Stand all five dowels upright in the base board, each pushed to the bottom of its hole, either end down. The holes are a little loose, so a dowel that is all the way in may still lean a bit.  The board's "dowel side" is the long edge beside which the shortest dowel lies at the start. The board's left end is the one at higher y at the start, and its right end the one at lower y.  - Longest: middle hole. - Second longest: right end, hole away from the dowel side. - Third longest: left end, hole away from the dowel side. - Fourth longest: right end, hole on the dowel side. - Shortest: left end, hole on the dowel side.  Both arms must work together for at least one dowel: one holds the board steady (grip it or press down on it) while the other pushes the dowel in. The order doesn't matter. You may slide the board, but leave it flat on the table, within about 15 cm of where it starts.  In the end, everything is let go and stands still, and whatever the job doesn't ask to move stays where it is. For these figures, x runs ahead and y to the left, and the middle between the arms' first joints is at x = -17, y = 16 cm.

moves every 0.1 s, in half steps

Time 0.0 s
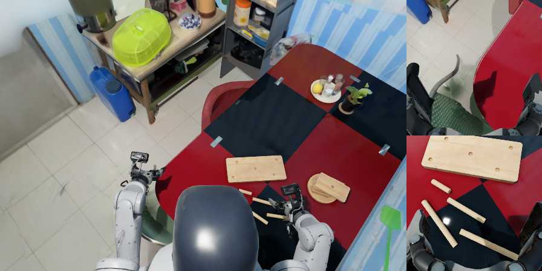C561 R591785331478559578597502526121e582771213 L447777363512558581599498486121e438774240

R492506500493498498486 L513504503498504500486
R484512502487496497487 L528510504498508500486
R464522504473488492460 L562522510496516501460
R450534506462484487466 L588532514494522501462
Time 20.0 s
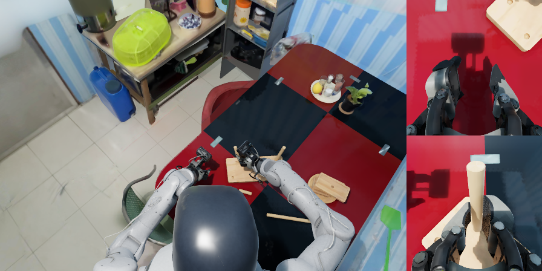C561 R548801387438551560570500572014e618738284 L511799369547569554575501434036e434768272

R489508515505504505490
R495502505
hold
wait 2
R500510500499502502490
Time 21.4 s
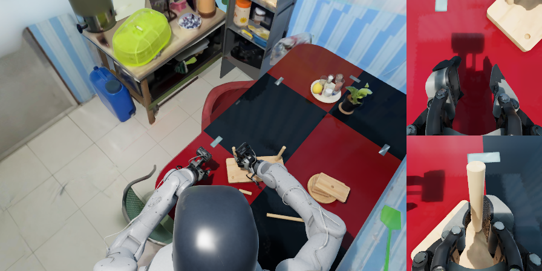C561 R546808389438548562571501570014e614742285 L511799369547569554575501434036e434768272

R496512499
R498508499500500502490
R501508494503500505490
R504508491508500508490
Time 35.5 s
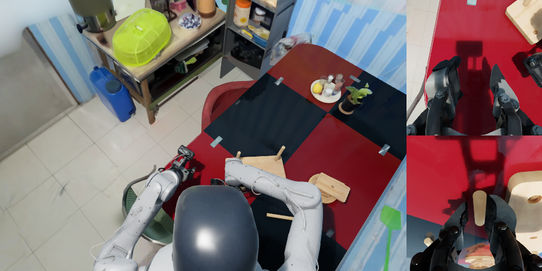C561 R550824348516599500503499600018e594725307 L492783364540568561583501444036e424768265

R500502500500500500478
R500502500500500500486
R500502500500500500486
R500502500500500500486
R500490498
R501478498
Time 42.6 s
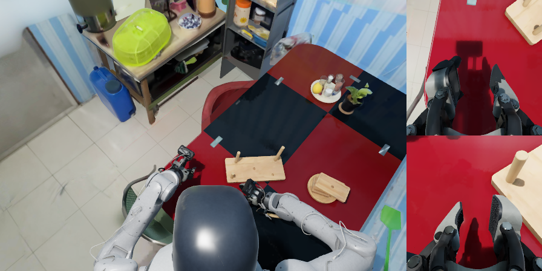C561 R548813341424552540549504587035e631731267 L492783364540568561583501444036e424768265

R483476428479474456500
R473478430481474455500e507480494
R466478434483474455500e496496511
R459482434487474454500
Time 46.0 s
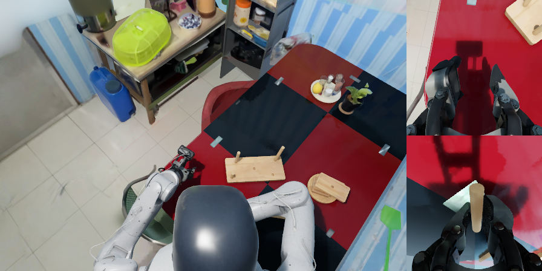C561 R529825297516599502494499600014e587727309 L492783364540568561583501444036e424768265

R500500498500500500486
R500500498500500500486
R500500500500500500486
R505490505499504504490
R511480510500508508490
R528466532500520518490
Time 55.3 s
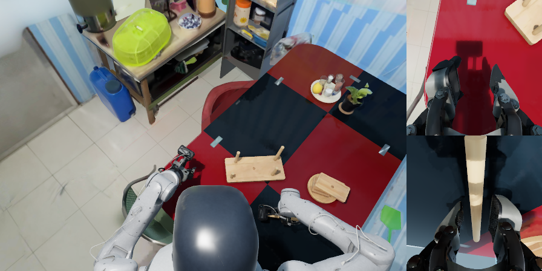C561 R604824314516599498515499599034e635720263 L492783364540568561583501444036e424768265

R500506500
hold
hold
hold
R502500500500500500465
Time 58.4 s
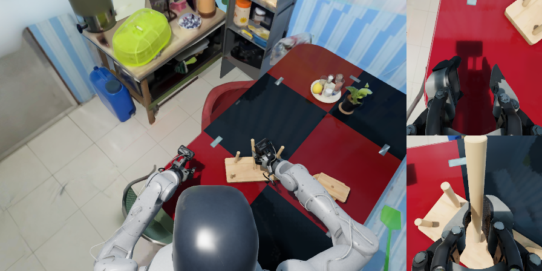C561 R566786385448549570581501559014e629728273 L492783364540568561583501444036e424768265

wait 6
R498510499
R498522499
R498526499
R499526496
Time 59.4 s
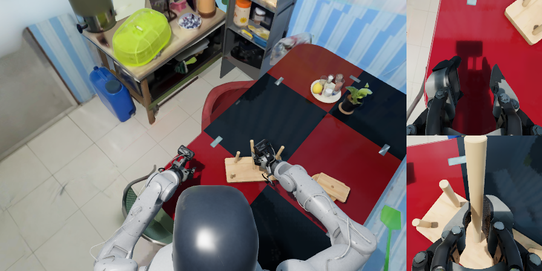C561 R566790385448548571581501559014e629729273 L492783364540568561583501444036e424768265

R498520499
R500518498
R498512500
R498514499
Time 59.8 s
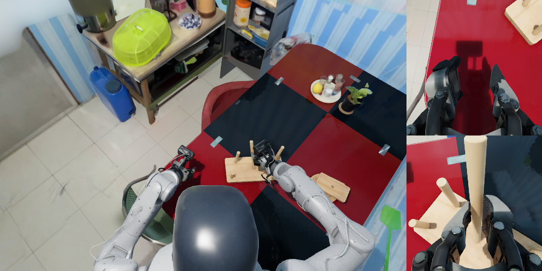C561 R565792385448548571581501559014e628730274 L492783364540568561583501444036e424768265

R498514499
R496512501
R499508496500500502490
R504506491503500503490
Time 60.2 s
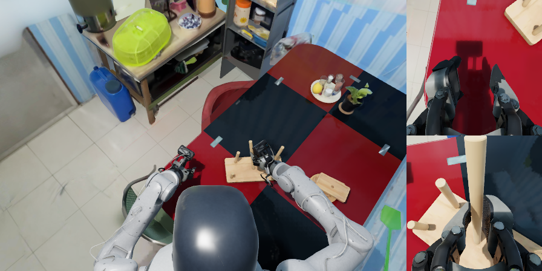C561 R565792386448547571581501559014e628731275 L492783364540568561583501444036e424768265

R508504484508500506490
R513504478513500509490
R515504476515498511490
R515504476513498511490
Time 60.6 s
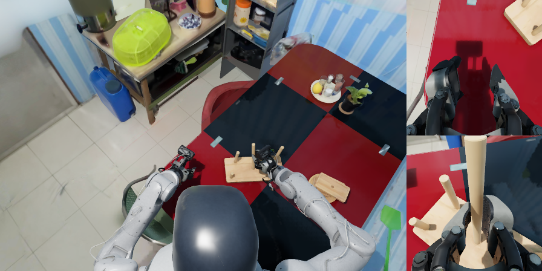C561 R567791382444535575581501559014e629732271 L492783364540568561583501444036e424768265

R517506477513500509490
R517506477513500509490
R518506479513500509490
R518506481513500509490
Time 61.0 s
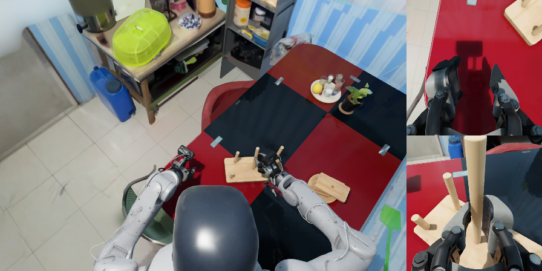C561 R569791379442522578580501560014e630733268 L492783364540568561583501444036e424768265

R514506482510500508490
R513506485508502506490
R508504492
R505506495
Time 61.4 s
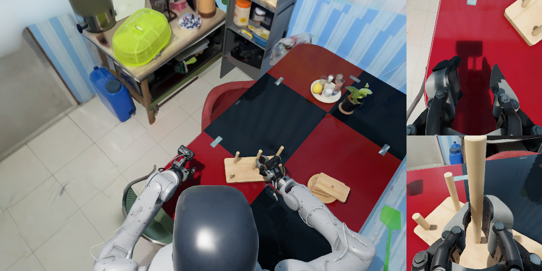C561 R571791377441516580581502559014e630734267 L492783364540568561583501444036e424768265

R503504497
R503504497
R503504497
R503504497
R503504497
R501504498
R501504498
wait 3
R500502500500500498522
R500502500500500498522
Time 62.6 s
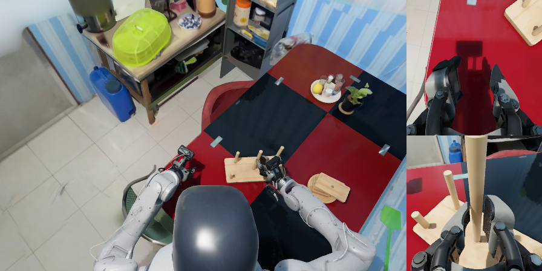C561 R571792376442517579581501559024e630733266 L492783364540568561583501444036e424768265

R506492492496498499518
R511478487495496497500
R536460479487496491500
R557448470483498488500
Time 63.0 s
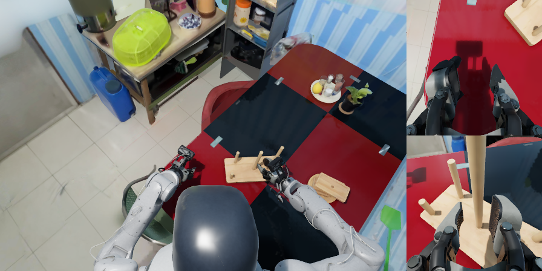C561 R576790371441528576579503561035e634728262 L492783364540568561583501444036e424768265

R575434480482502486500
R579438487482504484500
R559446496489504490500
R537458499497504495500
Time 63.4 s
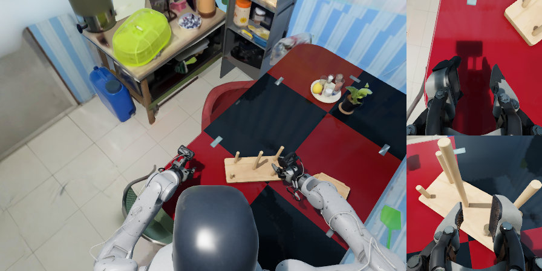C561 R589782368446542573581504559035e638719254 L492783364540568561583501444036e424768265

R513478501
R501484506
R495490505
R495490505
R497490505
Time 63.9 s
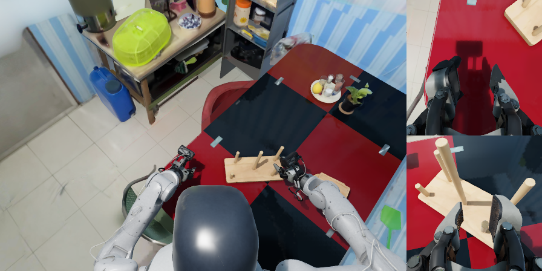C561 R591781368446543573581503558035e638718253 L492783364540568561583501444036e424768265

R497490505
R497492503
R496494501
hold
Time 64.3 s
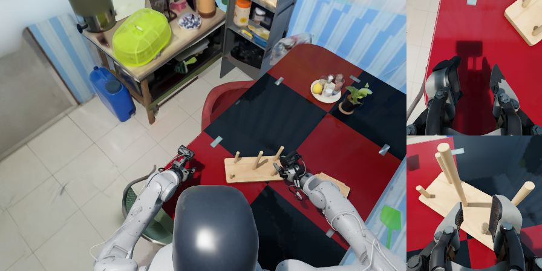C561 R590780368446542573581503558035e638718253 L492783364540568561583501444036e424768265

hold
hold
hold
hold
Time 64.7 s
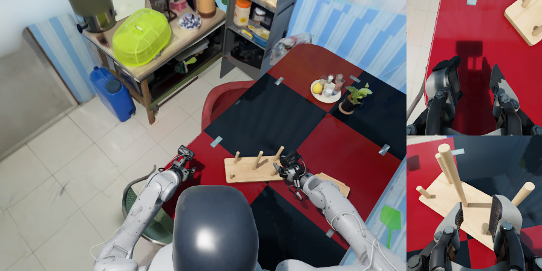C561 R590779368446542573581503558035e638718253 L492783364540568561583501444036e424768265

hold
hold
hold
hold
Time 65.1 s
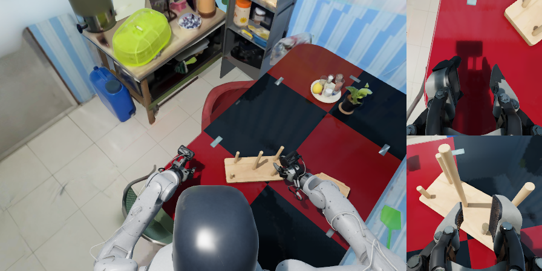C561 R590779368446542573581503559035e638718253 L492783364540568561583501444036e424768265

hold
hold
hold
hold
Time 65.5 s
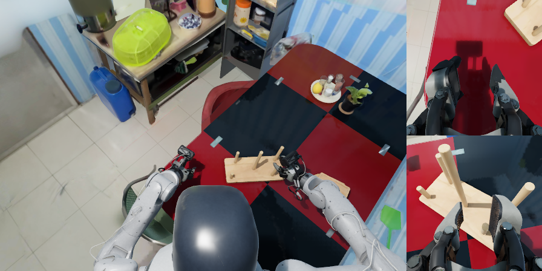C561 R590779368446542573581503558035e638718253 L492783364540568561583501444036e424768265

done
